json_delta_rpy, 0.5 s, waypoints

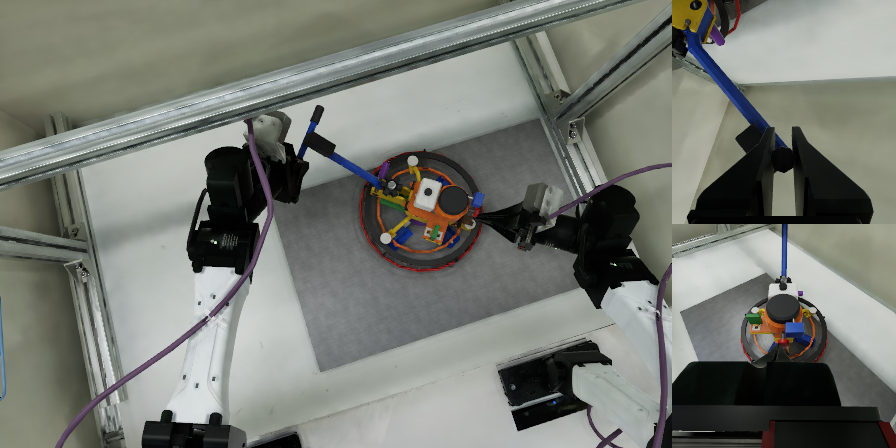R 318 -232 150, 57 78 -27, 80 -59 0, 0. L 493 60 201, 59 -65 -47, 60 75 -27, 16. Camera 233 70 956, 18 -5 -98, -28 -96 0

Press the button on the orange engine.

{"right": {"position": {"x": 7.3, "y": 4.3, "z": -0.4}, "rotation": {"roll": 0.4, "pitch": -0.3, "yaw": -0.2}}, "left": {"position": {"x": -3.9, "y": -2.5, "z": -1.1}, "rotation": {"roll": -0.5, "pitch": 1.1, "yaw": -1.0}, "grip": 0.00}}
